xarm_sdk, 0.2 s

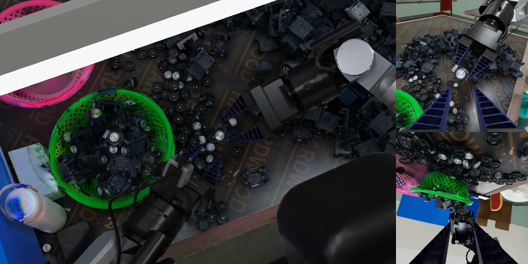R 358 -38 152, 4 87 -50, -97 -8 -23, 40. L 322 20 183, 50 -81 -30, -83 -55 9, 40. Camera 100 142 1211, 25 -11 -96, -41 -91 0
right.set_servo_cartesian([357.8, -37.9, 151.5, -155.6, 57.0, -64.5])
right.set_gripper_position(327)
left.set_servo_cartesian([322.2, 19.8, 183.2, 164.1, -71.7, -41.5])
left.set_gripper_position(328)

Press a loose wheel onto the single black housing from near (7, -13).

right.set_servo_cartesian([357.4, -40.0, 149.4, -146.5, 52.9, -53.3])
right.set_gripper_position(120)
left.set_servo_cartesian([302.7, 44.9, 185.2, 166.7, -71.9, -43.0])
left.set_gripper_position(245)
